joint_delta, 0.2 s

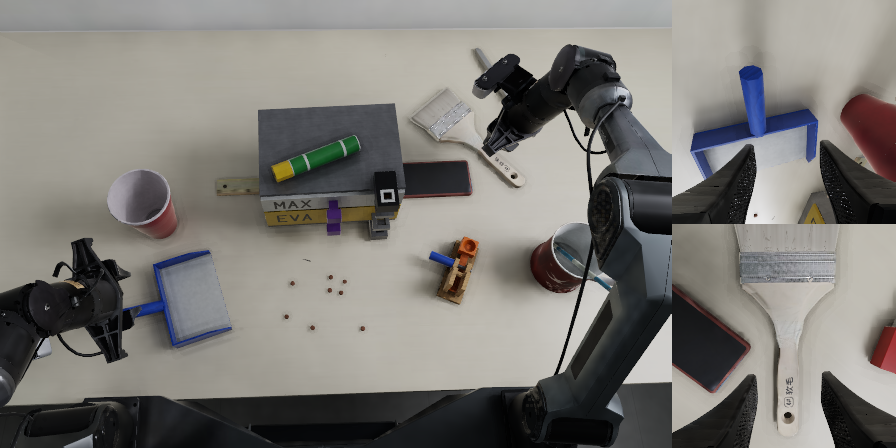R joints -6 123 -91 11 56 -53, 452 -310 79, 17 15 -97, 67 -74 0, 45. L joints 4 64 -21 -16 37 -90, 187 282 100, 33 -12 -94, 92 29 28, 46. Camera -3 -2 848, 36 -3 -93, -3 -100 2

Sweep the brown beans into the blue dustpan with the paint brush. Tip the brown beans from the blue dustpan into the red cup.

R500500500500500500499 L487546454549568437499
